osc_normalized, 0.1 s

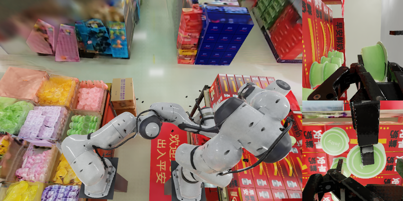R 333 -635 362, -1 0 -100, 100 0 -1, 88. L 331 -631 330, 14 -99 -1, 0 -1 100, 33. Camera -142 -35 1321, 51 1 -86, 4 -100 1

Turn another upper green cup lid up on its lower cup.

[-0.004, -0.005, -0.045, 0.000, 0.000, 0.000, -1.00, 0.000, 0.000, 0.000, 0.000, 0.000, 0.000, 0.67]
